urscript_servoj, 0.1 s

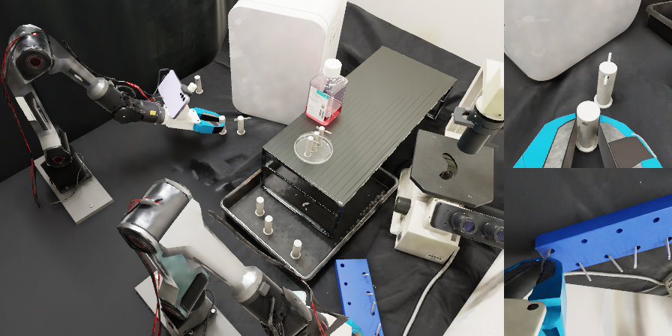R joints -72 82 -38 42 28 -87, 189 -578 46, 46 -35 -82, 83 50 25, 2. L joints -17 95 -25 4 -33 134, 425 109 44, 79 -32 -52, -37 -93 1, 18. Camera -108 -562 904, 44 44 -79, 71 -71 0
servoj([-1.2561, 1.4303, -0.6659, 0.7333, 0.4906, -1.5243]) # right
rq_move(251) # right
servoj([-0.2964, 1.6518, -0.4398, 0.0654, -0.5764, 2.3362]) # left
rq_move(223) # left

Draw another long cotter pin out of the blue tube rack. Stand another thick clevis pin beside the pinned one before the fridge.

rq_move(255) # right
servoj([-0.3159, 1.6600, -0.4235, 0.0326, -0.6301, 2.3551]) # left
rq_move(255) # left
